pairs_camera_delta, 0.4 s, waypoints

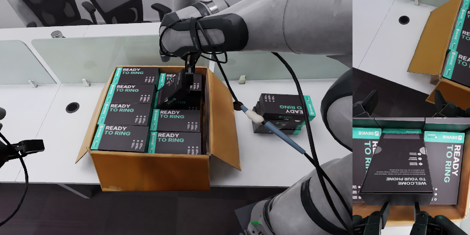R 54 -150 778, 6 54 84, 8 -84 54, 43. L -409 95 548, -8 12 99, 96 -27 11, 89. Camera 859, -6 -55 -83

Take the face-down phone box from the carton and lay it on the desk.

R: position x=-43 y=-6 z=-10 rotation rx=-0.7 ry=+0.5 rz=+1.1 grip=-1
